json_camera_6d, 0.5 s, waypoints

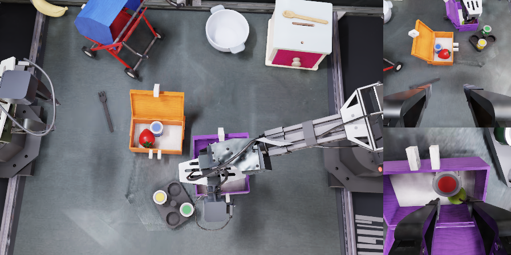R 46 118 903, 1 28 96, -100 6 -1, 35. L -275 -26 705, 61 21 76, -2 97 -25, 42. Camera 939, 1 -26 -97
{"right": {"position": [0.046, 0.118, 0.903], "rotation": [0.059, 0.957, -0.283, -0.998, 0.059, -0.010], "gripper": 0.035}, "left": {"position": [-0.275, -0.026, 0.705], "rotation": [0.789, -0.136, -0.599, -0.025, 0.967, -0.252], "gripper": 0.042}}

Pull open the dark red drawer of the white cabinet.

{"right": {"position": [0.102, 0.069, 0.824], "rotation": [0.060, 0.958, -0.281, -0.998, 0.060, -0.008], "gripper": 0.036}, "left": {"position": [-0.276, -0.026, 0.706], "rotation": [0.792, -0.130, -0.596, -0.032, 0.967, -0.254], "gripper": 0.042}}
